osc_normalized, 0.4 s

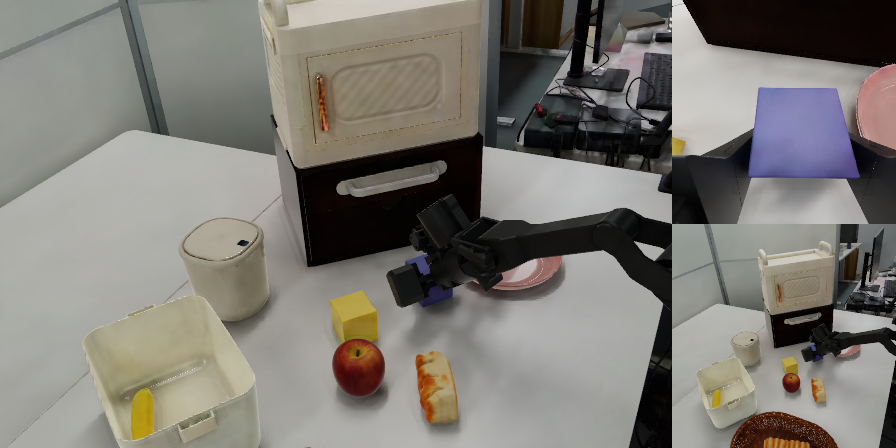R 608 -172 46, 62 -40 -67, -53 -85 2, 55. Camera 163 680 797, 50 -67 -55, -83 -55 -8

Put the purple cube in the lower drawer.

[-0.013, 0.000, -0.004, 0.001, 0.000, -0.004, 0.69]
